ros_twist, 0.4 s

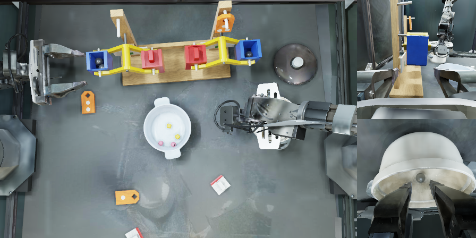R 91 -257 37, 0 -45 -89, 100 -1 0, 26. L 201 231 114, 10 -99 5, -100 -9 3, 59. Camera -2 -9 857, 12 1 -99, 1 -100 -1

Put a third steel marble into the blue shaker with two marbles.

right_twist: {linear: {x: 0.000, y: -0.013, z: -0.024}, angular: {x: 0.00, y: 0.00, z: 0.00}}
right_gripper: {position: 0.026}
left_twist: {linear: {x: 0.000, y: 0.000, z: 0.000}, angular: {x: 0.00, y: 0.00, z: 0.00}}
left_gripper: {position: 0.059}
